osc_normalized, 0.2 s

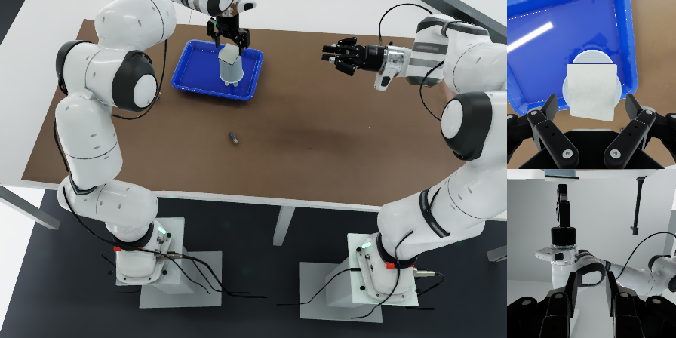R 495 -154 309, 9 100 0, -100 9 -1, 30. L 606 159 187, -1 1 -100, -35 -94 0, 87. Camera -293 27 1073, 44 2 -90, 6 -100 1

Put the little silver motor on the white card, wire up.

[0.000, 0.000, 0.000, 0.000, 0.000, 0.000, 0.31, -0.057, 0.186, 0.101, 0.001, 0.002, -0.232, -0.99]
